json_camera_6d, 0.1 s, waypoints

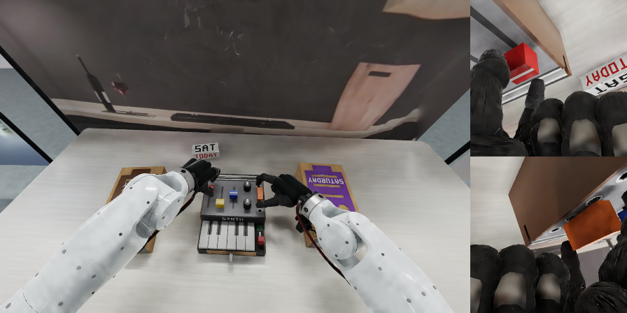R 83 120 595, -84 34 42, -4 74 -68, 60, tips -22 -106 189, -21 -182 188, -4 -125 121, 9 -128 111, 20 -126 100. L -78 95 607, 43 61 66, 3 -74 67, 36, tips -2 118 188, -5 170 186, 1 124 124, 13 124 111, 23 124 101. Camera 613, -1 -67 -74
{"right": {"position": [0.083, 0.120, 0.595], "rotation": [0.534, 0.586, 0.609, -0.037, 0.736, -0.676], "gripper": 0.060, "thumb": [-0.022, -0.106, 0.189], "index": [-0.021, -0.182, 0.188], "middle": [-0.004, -0.125, 0.121], "ring": [0.009, -0.128, 0.111], "little": [0.020, -0.126, 0.100]}, "left": {"position": [-0.078, 0.095, 0.607], "rotation": [-0.901, 0.268, 0.343, 0.033, -0.743, 0.668], "gripper": 0.036, "thumb": [-0.002, 0.118, 0.188], "index": [-0.005, 0.170, 0.186], "middle": [0.001, 0.124, 0.124], "ring": [0.013, 0.124, 0.111], "little": [0.023, 0.124, 0.101]}}

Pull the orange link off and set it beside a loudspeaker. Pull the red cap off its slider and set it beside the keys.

{"right": {"position": [0.083, 0.122, 0.597], "rotation": [0.530, 0.585, 0.614, -0.042, 0.741, -0.670], "gripper": 0.000, "thumb": [-0.012, -0.115, 0.186], "index": [-0.013, -0.171, 0.185], "middle": [-0.004, -0.125, 0.121], "ring": [0.009, -0.128, 0.111], "little": [0.020, -0.126, 0.100]}, "left": {"position": [-0.077, 0.099, 0.609], "rotation": [-0.898, 0.270, 0.346, 0.040, -0.736, 0.676], "gripper": 0.000, "thumb": [0.006, 0.127, 0.183], "index": [0.000, 0.161, 0.181], "middle": [0.001, 0.124, 0.124], "ring": [0.013, 0.124, 0.111], "little": [0.023, 0.124, 0.101]}}
